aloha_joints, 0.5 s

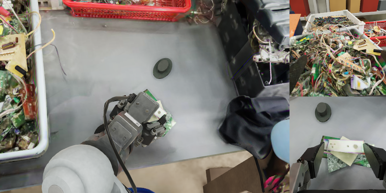R joints -41 88 -10 77 53 -7 83, 579 -141 35, 57 -50 -66, -67 -74 -1, 60. L joints 77 -78 -30 -116 -13 21 3, 541 212 200, 96 -13 -24, -13 -99 2, 100. Camera 302 -3 772, 38 -16 -91, -7 -99 14
[1.352, -1.357, -0.524, -2.018, -0.220, 0.360, 0.058, 1.00, -0.711, 1.532, -0.172, 1.351, 0.930, -0.118, 1.443, 0.60]

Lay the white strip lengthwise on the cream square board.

[1.352, -1.357, -0.524, -2.018, -0.220, 0.360, 0.058, 1.00, -0.685, 1.544, -0.186, 1.270, 0.939, -0.059, 1.448, 0.47]
